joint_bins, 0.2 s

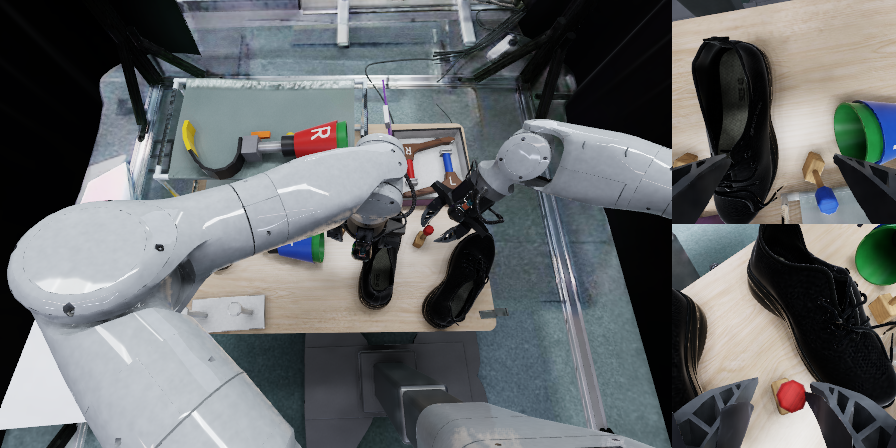R joints -12 -62 -22 -74 29 -13 57, 379 -25 111, -30 45 -84, 76 65 7, 41. L joints 1 -44 21 -106 18 -37 -68, 341 148 158, -9 2 -100, 17 99 0, 77. Camera 165 202 792, 32 0 -95, -1 -100 0

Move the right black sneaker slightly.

141 142 129 111 128 129 139 137 128 128 128 128 128 128 128 253
